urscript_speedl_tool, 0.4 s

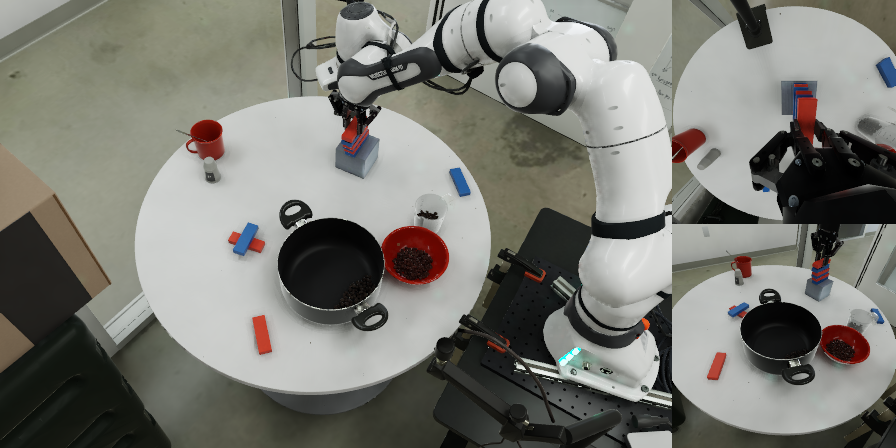R 55 1069 1036, 1 100 2, 88 0 -47, 29. Camera 1243, 1 82 57, 100 -1 0

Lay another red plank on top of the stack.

speedl(in_tool([0.001, 0.001, 0.001, 0.00, 0.00, 0.00]), a=5)
rq_move(255)
